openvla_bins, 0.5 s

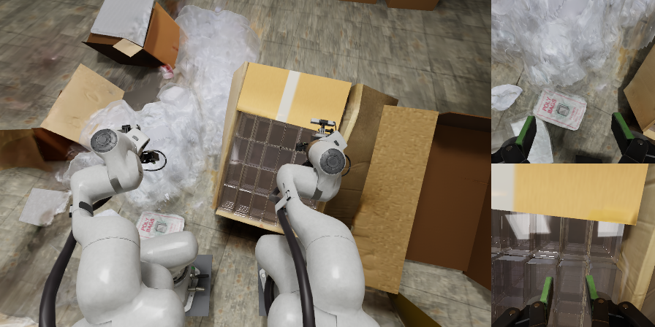R 260 -69 1030, 7 -19 98, 99 13 -4, 42. L -407 0 1005, -11 18 98, 97 -18 14, 91. Camera 1380, 2 -54 -84

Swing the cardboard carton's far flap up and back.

153 102 175 164 143 143 4 80 152 153 115 110 91 255
